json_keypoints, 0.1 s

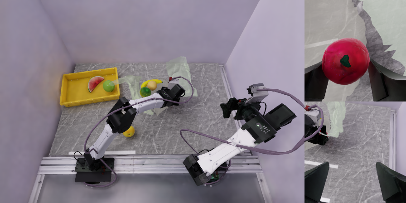R 187 -348 345, 94 16 -31, 17 -98 2, 84. L 389 -117 56, 70 -15 -70, -19 -98 2, 64. Camera -177 8 952, 52 -1 -85, -1 -100 1
{"right": {"points": [74.1, -367.0, 382.1, 177.7, -296.6, 344.5, 195.7, -399.0, 346.3]}, "left": {"points": [305.1, -98.5, 139.3, 381.6, -157.8, 56.8, 397.4, -75.4, 54.9]}}

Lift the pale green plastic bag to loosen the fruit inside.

{"right": {"points": [74.1, -367.0, 382.1, 177.7, -296.2, 344.5, 195.8, -399.4, 346.2]}, "left": {"points": [301.2, -102.0, 115.6, 377.0, -154.6, 30.7, 390.1, -83.0, 29.3]}}
